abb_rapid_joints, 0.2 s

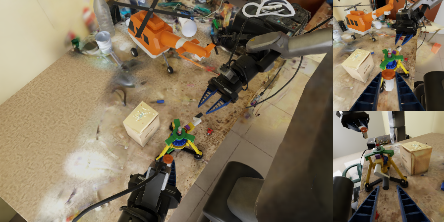R joints 1 -50 27 -77 40 -62 -27, 247 -153 109, 23 93 -28, 95 -28 -15, 34. L joints -11 79 -55 -118 -13 -25 42, 234 101 200, 24 -90 -37, -97 -26 0, 26. Camera 156 215 733, 27 -40 -88, -82 -57 0
T_ROB_R: MoveAbsJ [0.9,-50.4,27.2,-76.7,40.3,-62.0,-27.5], vmax, fine, tool0;
T_ROB_R: g_MoveTo 34.0;
T_ROB_L: MoveAbsJ [-11.1,78.7,-55.2,-118.2,-12.6,-24.6,42.1], vmax, fine, tool0;
T_ROB_L: g_MoveTo 26.1;

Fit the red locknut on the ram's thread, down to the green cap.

T_ROB_R: MoveAbsJ [-1.3,-56.1,27.2,-72.1,43.7,-66.3,-29.4], vmax, fine, tool0;
T_ROB_R: g_MoveTo 42.3;
T_ROB_L: g_MoveTo 0.0;
